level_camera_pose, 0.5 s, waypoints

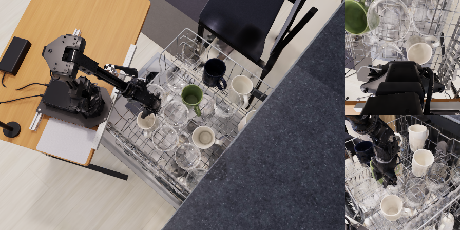R -74 939 329, 2 98 21, -54 18 -82, 28. Camera 1118, 0 95 30, 100 0 0
R481735332502598521446518418028

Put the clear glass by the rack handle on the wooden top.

R486738350510598515425518436028
